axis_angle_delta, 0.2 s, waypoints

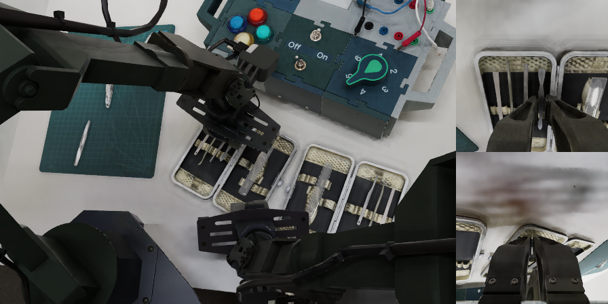R 112 107 16, 43 26 -86, -13 97 22, 0. L 222 132 29, -5 9 -99, -48 -88 -6, 5. Camera -4 -1 712, 28 19 -94, 5 -98 -18

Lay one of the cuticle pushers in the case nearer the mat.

right position: -0.1 -0.6 -0.7; rotation: -0.99 0.11 -0.02 1.1
left position: 0.0 0.0 0.0; gripper: 2.0
